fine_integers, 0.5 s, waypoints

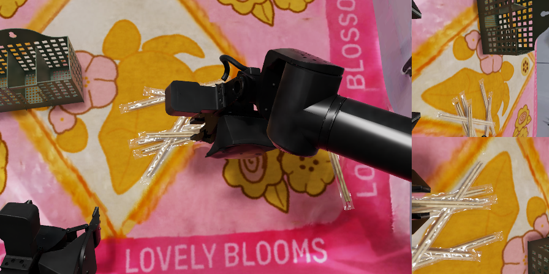R 494 3 51, 3 47 -88, 100 4 5, 23. L 354 229 93, 78 -13 -61, -13 -99 3, 105. Camera 206 -1 952, 29 -1 -96, -3 -100 0
49384,318,5109,-19158,-20148,-5312,2310,35425,22933,9269,27359,-1630,13471,10460

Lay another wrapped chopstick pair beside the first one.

49620,2586,2419,-19260,-19683,-4804,2460,35425,22933,9269,27359,-1630,13471,10460
